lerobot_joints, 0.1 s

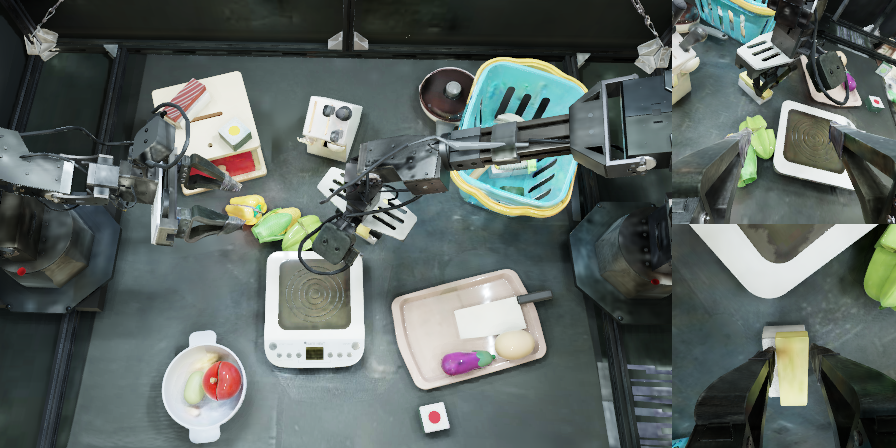R joints -7 25 5 1 60 -63, 52 -35 39, -1 0 -100, 55 83 0, 24. L joints 5 -38 71 7 -12 -26, 21 155 181, 5 -93 -38, -93 -18 32, 60. Camera -287 18 895, 37 0 -93, 2 -100 1
{"right_j1.pos": -7.0, "right_j2.pos": 24.7, "right_j3.pos": 4.8, "right_j4.pos": 0.8, "right_j5.pos": 59.6, "right_j6.pos": -63.0, "right_grip.pos": 40, "left_j1.pos": 5.4, "left_j2.pos": -37.5, "left_j3.pos": 70.7, "left_j4.pos": 6.8, "left_j5.pos": -11.7, "left_j6.pos": -25.7, "left_grip.pos": 100}

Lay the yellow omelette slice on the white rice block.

{"right_j1.pos": -7.0, "right_j2.pos": 24.3, "right_j3.pos": 5.5, "right_j4.pos": 0.8, "right_j5.pos": 60.1, "right_j6.pos": -63.0, "right_grip.pos": 0, "left_j1.pos": 5.4, "left_j2.pos": -37.5, "left_j3.pos": 70.7, "left_j4.pos": 6.8, "left_j5.pos": -11.7, "left_j6.pos": -25.7, "left_grip.pos": 100}
